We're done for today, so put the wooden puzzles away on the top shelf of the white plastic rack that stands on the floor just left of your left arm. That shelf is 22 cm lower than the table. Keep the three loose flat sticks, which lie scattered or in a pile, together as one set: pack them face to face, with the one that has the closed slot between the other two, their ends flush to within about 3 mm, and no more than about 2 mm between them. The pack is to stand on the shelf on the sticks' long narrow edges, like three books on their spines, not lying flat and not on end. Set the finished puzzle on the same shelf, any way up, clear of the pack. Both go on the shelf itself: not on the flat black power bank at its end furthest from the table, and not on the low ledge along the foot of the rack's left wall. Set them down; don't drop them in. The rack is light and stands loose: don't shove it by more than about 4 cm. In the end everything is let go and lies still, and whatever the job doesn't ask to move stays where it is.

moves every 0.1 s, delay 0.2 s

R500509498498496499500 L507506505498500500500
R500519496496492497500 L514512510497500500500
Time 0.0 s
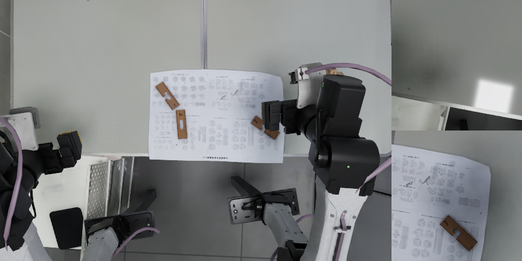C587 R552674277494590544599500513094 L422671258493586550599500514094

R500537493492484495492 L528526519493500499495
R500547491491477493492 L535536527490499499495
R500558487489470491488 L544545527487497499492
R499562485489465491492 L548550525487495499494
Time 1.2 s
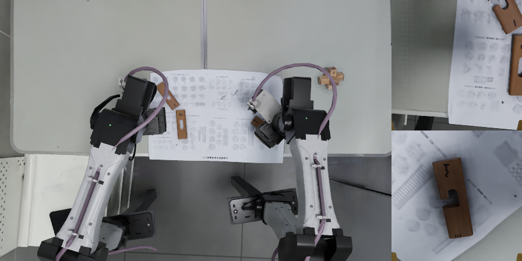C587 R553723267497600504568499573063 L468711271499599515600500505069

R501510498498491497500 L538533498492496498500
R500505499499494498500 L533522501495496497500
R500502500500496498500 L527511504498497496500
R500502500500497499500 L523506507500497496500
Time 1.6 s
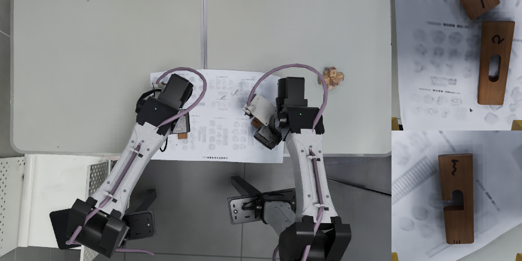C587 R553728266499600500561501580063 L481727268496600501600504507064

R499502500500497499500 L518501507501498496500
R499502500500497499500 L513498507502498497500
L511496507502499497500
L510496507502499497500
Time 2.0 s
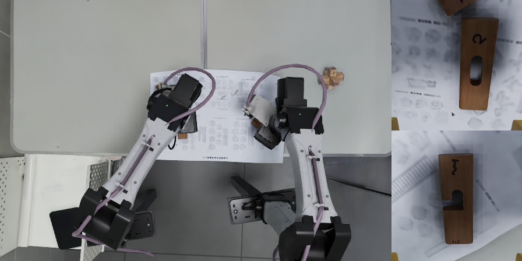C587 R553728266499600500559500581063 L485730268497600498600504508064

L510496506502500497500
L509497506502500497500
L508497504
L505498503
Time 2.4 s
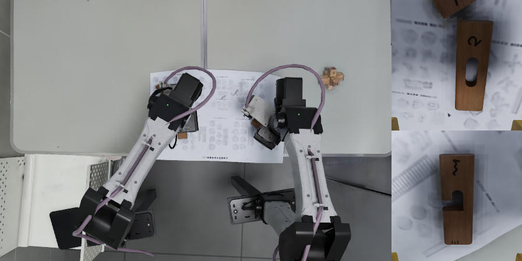C587 R553729266500600500558500582063 L486730269498600499600502509064

L503499501
hold
hold
hold
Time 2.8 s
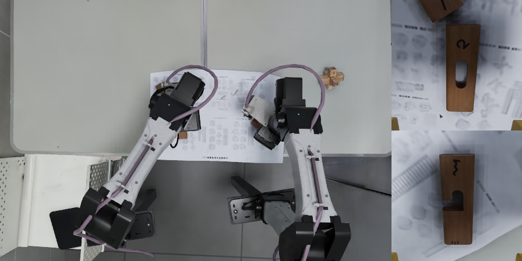C587 R553729266500600500558500582063 L488729270499600500600501509064

hold
R497513502 L500514504
R495526504 L501527507
R494535501498499500500 L498538504
R495535499 L494544496495501503500
R497528498 L491540491495501504500
R499522498 L491533491495501503500
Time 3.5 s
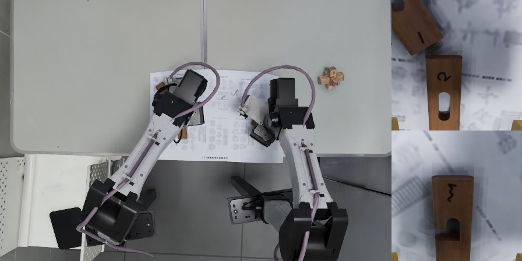C587 R551736268500600502556499583063 L491734274502600505600497509064

R500515499 L491525491496501503500
R500512499 L491521491496501503500
R500506499 L490515490496501503500
R500502499 L490512490496501503500
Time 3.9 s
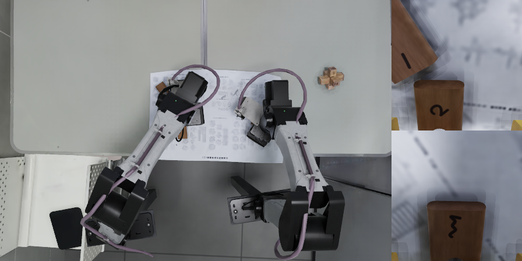C587 R550745268500600500555500584063 L491744275501600503600498509064

L491509491497501502500
L491509491497501502500
L491508491497501502500
L491508491497501502500
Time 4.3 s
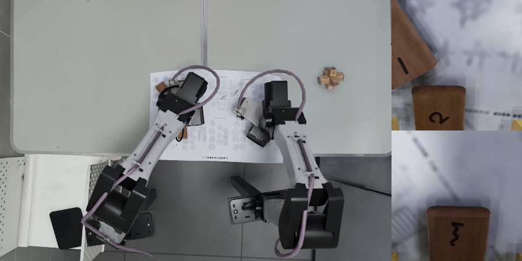C587 R550747268500600500555500583063 L491745275501600503600499509064

L493505493498501502500
L495502497
L497500499
hold
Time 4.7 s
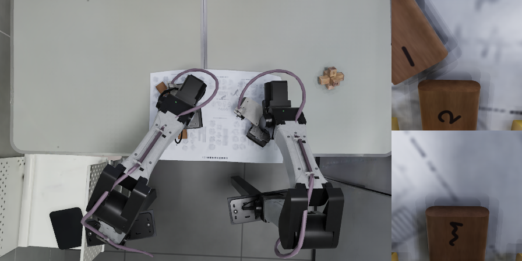C587 R550747268500600500556500583063 L489747272500600500600500508064

hold
R500500500500500500460 L499500499500500500460
R500500500500500500460 L499500499500500500460
R500500500500500500476 L499500499500500500474
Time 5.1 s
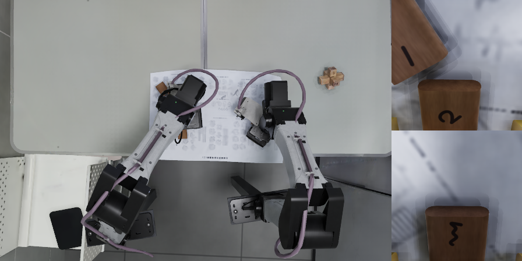C587 R550747268500600500557500582052 L489747272499600500600501507053

R500500500500500500490 L499500499500499500489
R500500500500500500490 L499500499499499500490
R500500500500500500490 L500500499499499500490
L501490502
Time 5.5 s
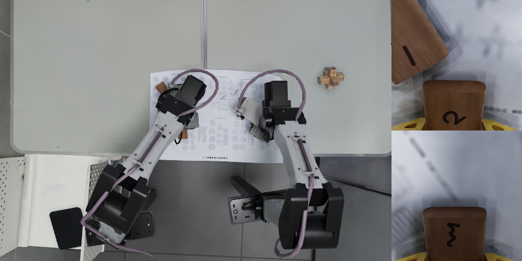C587 R550747268500600500557500582027 L489747272499600501600501507028

L502480506
L498471521501489500490
L496464542505477498490
L487473554506467497490
L478488552503461498490
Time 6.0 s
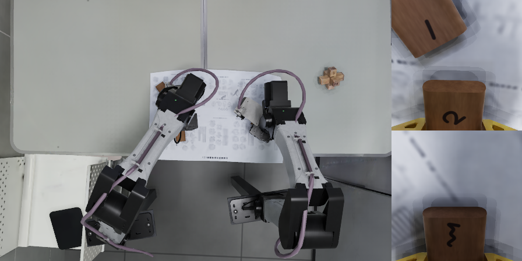C587 R550747268500600500557500582027 L487744270496600495600504508028

L478499543501464499490
L483502536501468499490
L491502526502479499490
L497503520502487499490
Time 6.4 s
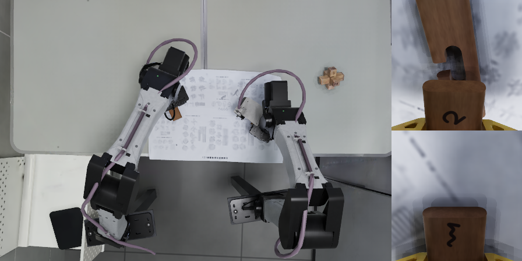C587 R550747268500600500557500582028 L481739285499600499591502541028

L500501514502493499490
L502499512502496499490
L502497512503497499490
L502496512503497499490
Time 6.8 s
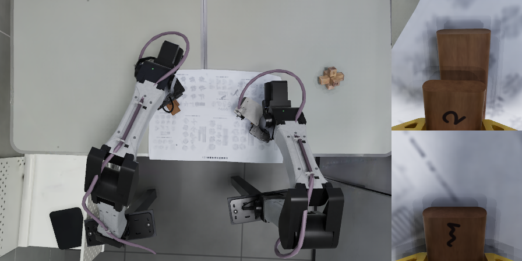C587 R550747268500600500557500582028 L478741289498600497584503555028

L502496511503497499490
L502496511503497499490
L501497509502498499490
L501498507
L500500503
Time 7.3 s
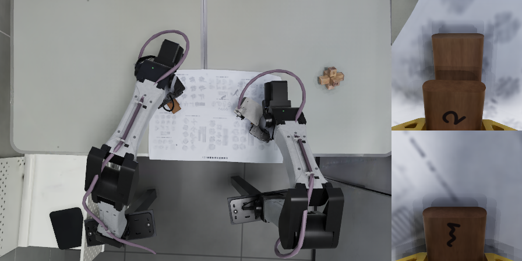C587 R550747268500600500557500582028 L478741290499600499583502556028

hold
hold
hold
L496504503500499500490
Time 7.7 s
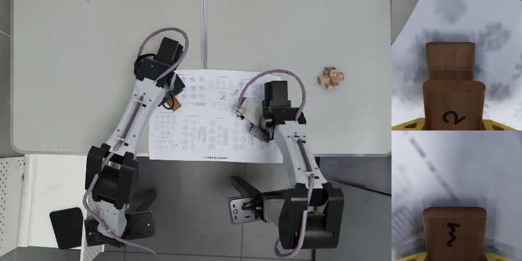C587 R550747268500600500557500582028 L478741292499600500582501557028

L493508507
L493511506
L496512505
L499507502
L500504499
L500503498
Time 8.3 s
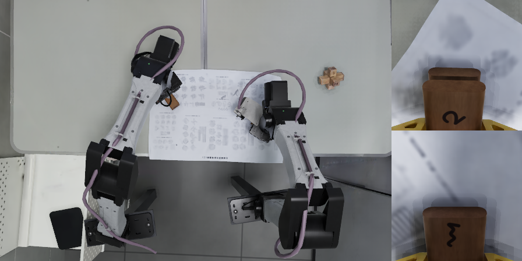C587 R550747268500600500557500582028 L476743294499600500581500559028

L500503498
L500503498
L500503498
L500503497
L500503497
L500503497
L500503496
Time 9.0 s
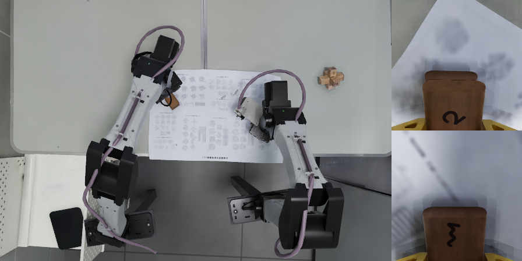C587 R550747268500600500557500582028 L476744294499600501581500559028

L500503496
L500502497
hold
hold
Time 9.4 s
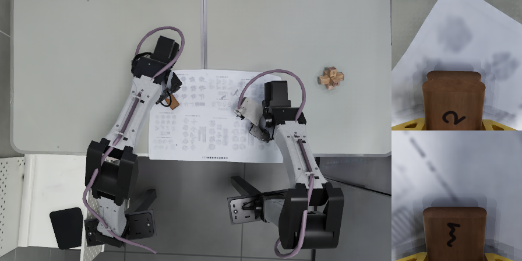C587 R550747268500600500557500582028 L476744294499600500581501558028

hold
hold
L502500499
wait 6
L500499500500500500540
L500500500500500500540
L500499500500500500528
L500500500500500500506
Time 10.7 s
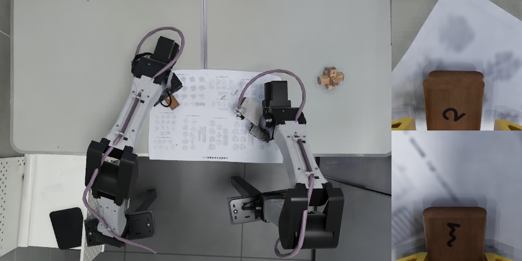C587 R550747268500600500557500582028 L476745293499600500581501558055

hold
hold
hold
hold
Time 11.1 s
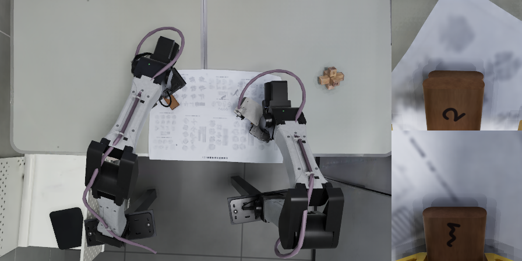C587 R550747268500600500557500582028 L476745293499600500581501558072

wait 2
R500490504 L501491503
R500481507 L502482505
R485471522502503500490 L494469503505499493500
R471464537505505500490 L487460502512498485500
R450472544505509501490 L476453489518498477500
R439484543503513501490 L467444482522497472500
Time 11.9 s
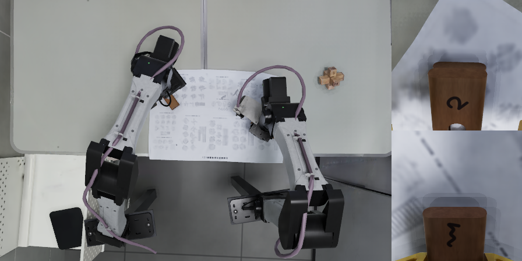C587 R550743268501600497556502583028 L476743293499600498581502558072

R431492536501516501490 L465446475523498469500
R428493532501519501490 L469455470522500468500
R426491528502520502490 L472463467521501468500
R424491526502520502490 L474464467522502467500
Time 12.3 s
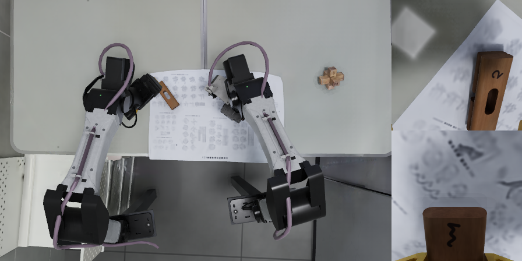C587 R527737282501600499560500580028 L462731287527594523571465561072

R424492522501520502490 L478463470522503469500
R423493521501519502490 L482462473523504471500
R431494518502518502490 L489465480522505476500
R439495517502516502490 L493468485520506480500
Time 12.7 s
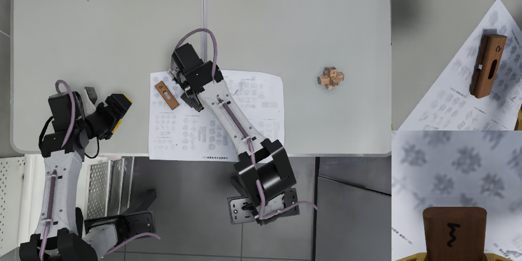C587 R501735289502600499570500571028 L449725276551576541551435556072

R455496513501514502490 L497471490517506485500
R465498512501512502490 L498474491515505488500
R478501509501508502490 L501479493512504492500
R484504507501505502490 L503483496509503495500
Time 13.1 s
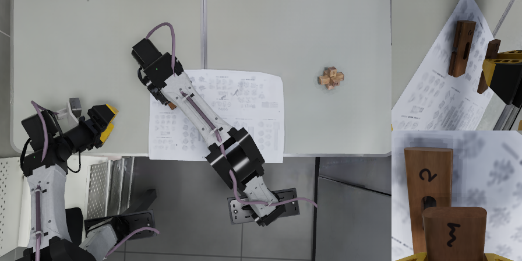C587 R482735293501600499578499562028 L445720271564558550537419546072

R491503505501503502490 L504485498507503497500
R494501503 L503486498506502499500
R496498503 L502487499506501499500
R496498503 L501488499505501499500
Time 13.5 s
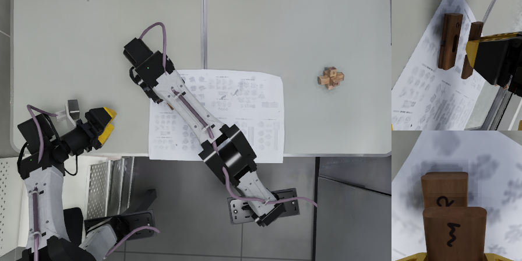C587 R478736294502600499581499558028 L445718271567553552534416542072

R496498503 L501490499504501499500
R496498503 L500494499
R496498503 L500496500
R496498503 L499497501
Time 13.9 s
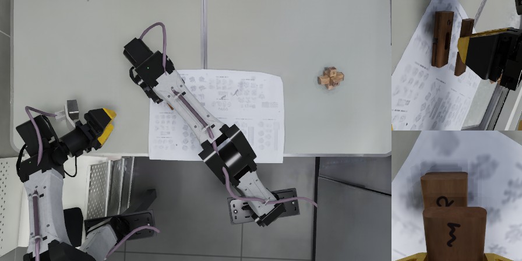C587 R478736294502600499582499558028 L445716270568550553534414538072

R497499502
R498501501
hold
hold
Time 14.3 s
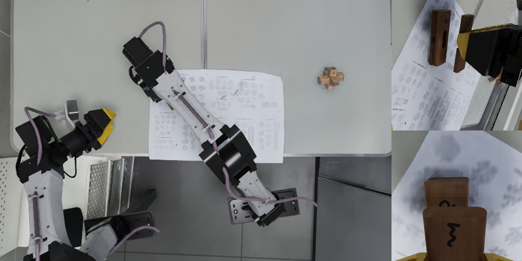C587 R477735294500600500582500557028 L445715270569550553533414537072

hold
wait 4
R499505499
R497511498499499500490
R499514495
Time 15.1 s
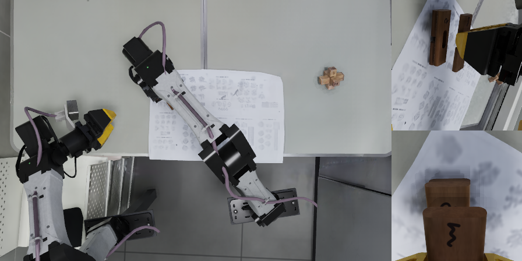C587 R477736295500600500582500557028 L445715270569550553533414538072

R501518493497499498490
R503517492497499498490
R505517492497499497490
R507514491497499497490
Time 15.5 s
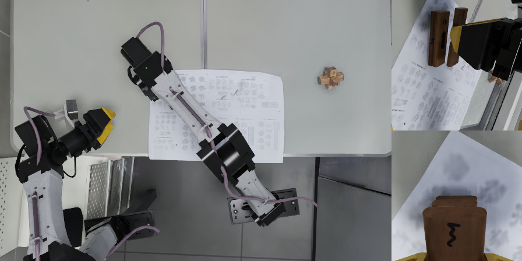C587 R475738296498600502582501558028 L445715270569549553534413537072

R507512492497499497490
R507509492497499497490
R506508493497499497490
R506508493497500497490
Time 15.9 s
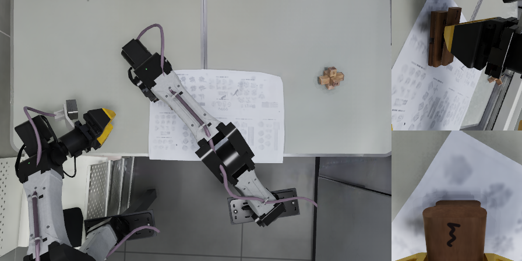C587 R475740295498600502581501558028 L445715270569549553534413537072

R506508493497500497490
R506507493497499497490
R504505495
R503502497
R502501498
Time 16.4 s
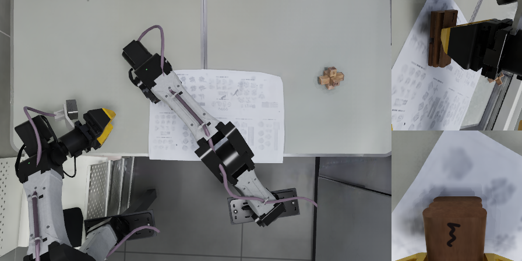C587 R475741294499600500581501558028 L445715270569549553534413537072

hold
hold
hold
hold
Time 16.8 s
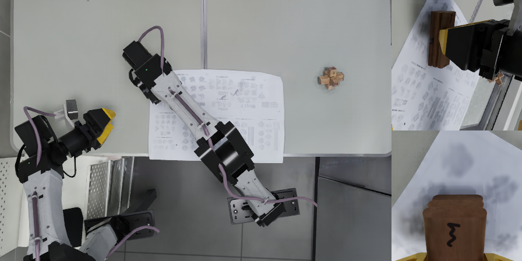C587 R476742294500600500581500558028 L445715270569549553534413537072

R501499500
R501500499
hold
hold
R502498499
R501498499
R501498499
R501499500
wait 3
R501499500500501500531
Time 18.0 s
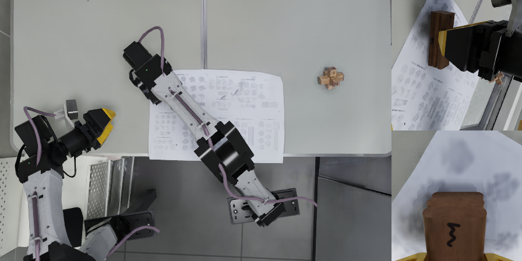C587 R476742294500600499581500559028 L445715270569549553534413537072

R500499500501501501531
R499497502501501501518
R497493504
R496492506503501502500
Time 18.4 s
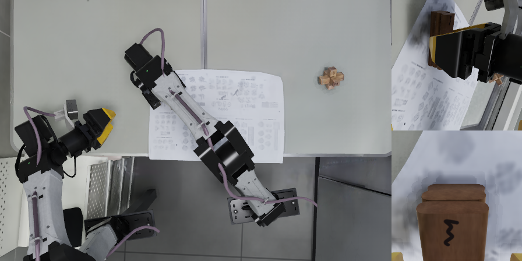C587 R477744292502600497581500559057 L445715270569549553534413537072

R496492506503501502500
R497487504507500505500
R498482502511500509500
R505483493516500512500
R510489486519500513500
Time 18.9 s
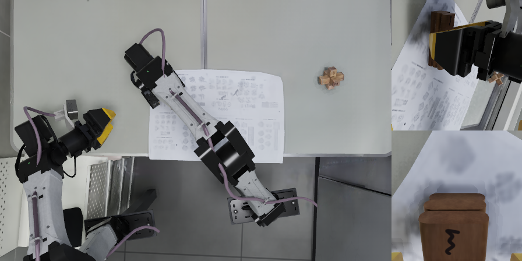C587 R476744293500600499581500559057 L445715270569550553534413537072

R514497480519500513500
R517503478519500511500
R517508479519501511500
R517511481519501511500
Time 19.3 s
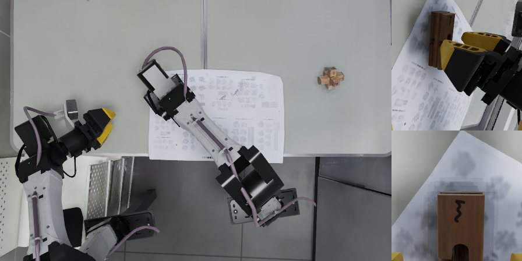C587 R476738292477593527580503560057 L445715270569550553534413537072

R515520485511502505500
R514528488503502499500
R509527493500502497500
R507526495499501497500
